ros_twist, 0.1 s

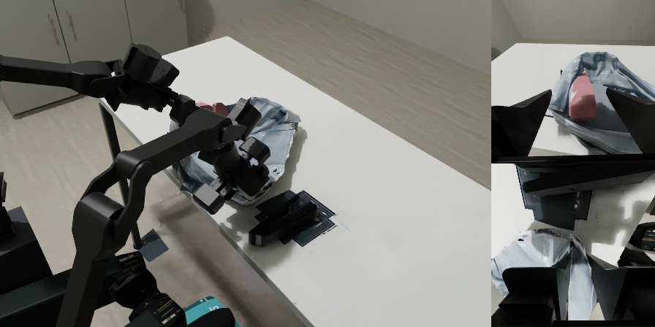R 478 -82 55, 33 16 -93, -92 -13 -36, 17. L 494 165 154, 84 13 -53, 14 -99 -1, 86. Camera 58 -688 742, 45 62 -64, 81 -59 0

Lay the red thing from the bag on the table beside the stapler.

right_twist: {linear: {x: 0.000, y: 0.000, z: 0.000}, angular: {x: 0.00, y: 0.00, z: 0.00}}
right_gripper: {position: 0.000}
left_twist: {linear: {x: -0.010, y: -0.009, z: -0.006}, angular: {x: 0.02, y: -0.19, z: -0.03}}
left_gripper: {position: 0.086}
